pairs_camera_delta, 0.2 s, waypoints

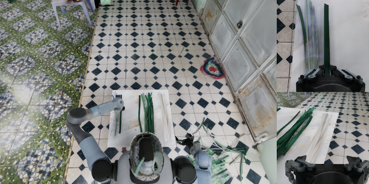R 349 348 1278, -24 -31 92, 96 -22 18, 103. L -169 180 1498, -1 31 95, 100 -2 2, 15. Camera 1385, 1 -54 -84

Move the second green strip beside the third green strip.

L: position x=+25 y=-2 z=-4 rotation rx=+0.3 ry=+0.2 rz=+0.1 grip=-7
